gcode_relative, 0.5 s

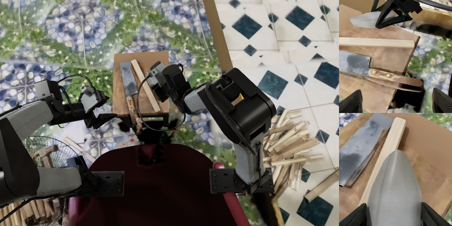R 377 35 64, 52 52 -67, 68 -73 -4, 51. L 257 199 143, 31 -74 -60, -89 -45 8, 71. Camera 51 -1 827, 25 -2 -97, -2 -100 1

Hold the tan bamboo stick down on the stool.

T1 G91 G1 X17.0 Y-6.3 Z-0.5 A-0.9 B0.8 C-19.5 S48.1
T2 G91 G1 X-0.7 Y-0.9 Z-0.6 A-0.2 B0.4 C0.0 S97.9
